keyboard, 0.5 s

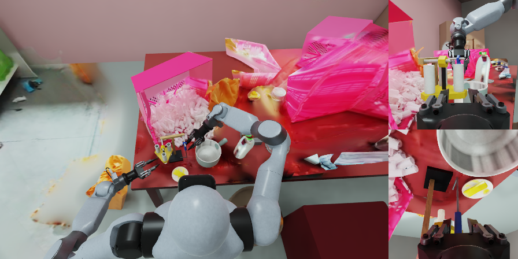R -36 1085 613, -64 67 -38, 51 -1 -86, 32. L -208 1090 517, 84 0 54, 54 0 -84, 38. Camera 1256, 0 83 56, 100 0 0

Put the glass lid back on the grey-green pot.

R> d77 r61 w41 k1 e14 l3 z7
